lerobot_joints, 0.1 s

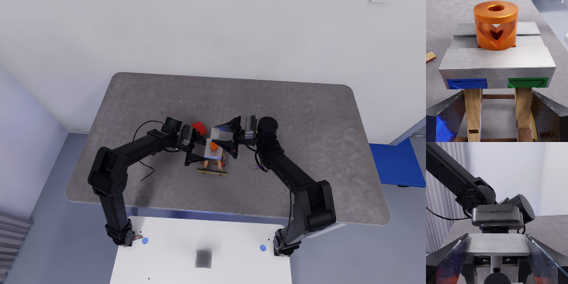R joints 18 92 58 32 -68 -2, 336 -29 265, 8 100 -2, 100 -8 -3, 56. L joints -21 109 70 -16 61 53, 335 5 125, -8 -92 -39, -100 9 -1, 61. Camera -108 -41 973, 50 3 -86, 5 -100 0
{"right_j1.pos": 17.6, "right_j2.pos": 92.4, "right_j3.pos": 57.5, "right_j4.pos": 32.0, "right_j5.pos": -67.6, "right_j6.pos": -1.8, "right_grip.pos": 63, "left_j1.pos": -20.7, "left_j2.pos": 109.2, "left_j3.pos": 70.3, "left_j4.pos": -16.0, "left_j5.pos": 60.8, "left_j6.pos": 52.5, "left_grip.pos": 70}

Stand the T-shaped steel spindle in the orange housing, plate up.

{"right_j1.pos": 17.9, "right_j2.pos": 93.4, "right_j3.pos": 56.8, "right_j4.pos": 35.5, "right_j5.pos": -68.8, "right_j6.pos": -2.1, "right_grip.pos": 17, "left_j1.pos": -20.8, "left_j2.pos": 109.3, "left_j3.pos": 70.3, "left_j4.pos": -16.8, "left_j5.pos": 59.7, "left_j6.pos": 52.7, "left_grip.pos": 23}
